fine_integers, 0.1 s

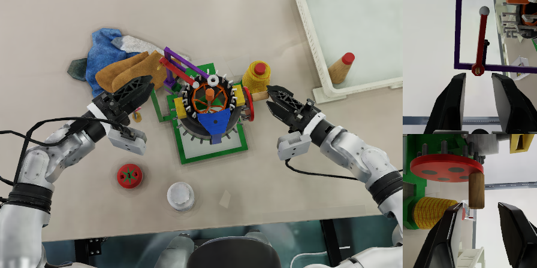R 362 -111 162, 67 71 -21, 25 6 97, 33. L 359 121 272, 63 -77 -4, -6 1 -100, 25. Camera 90 39 927, 26 -1 -96, -4 -100 0
36201,-11107,16212,9491,19726,16790,3265,35920,12123,27212,-7089,18706,-18150,2480

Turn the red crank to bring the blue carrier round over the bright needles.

34691,-12236,16427,9502,19787,16951,3404,35917,12111,27216,-7087,18729,-18157,2592
